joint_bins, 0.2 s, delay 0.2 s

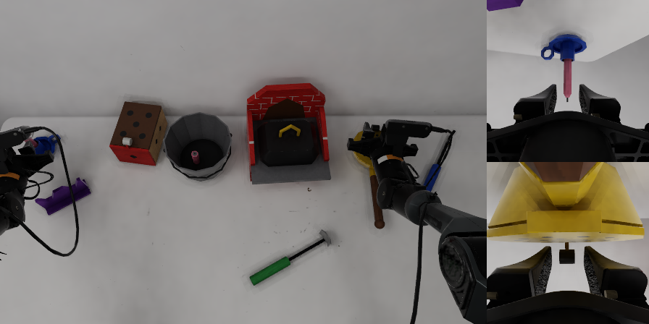R joints 2 131 -71 13 -32 -7, 577 -307 57, 90 -9 -43, 10 99 1, 35. L joints 20 119 -62 -3 -23 0, 503 472 102, 81 32 -49, -36 93 0, 32. Camera 143 -3 776, 44 0 -90, 0 -100 0

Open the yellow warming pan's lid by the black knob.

129 124 130 132 129 125 26 128 128 128 128 128 128 81
